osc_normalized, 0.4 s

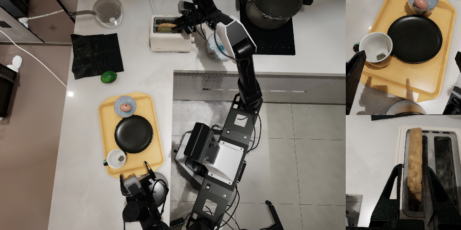R 460 -478 208, 80 34 -50, 39 -92 0, 23. L 345 184 247, 70 -51 -50, -59 -81 0, 101. Camera 237 52 1011, 7 -16 -98, -92 -40 0

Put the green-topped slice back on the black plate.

[0.069, 0.003, -0.048, -0.004, -0.008, -0.004, 0.56, 0.000, 0.000, 0.000, 0.000, 0.000, 0.000, -1.00]
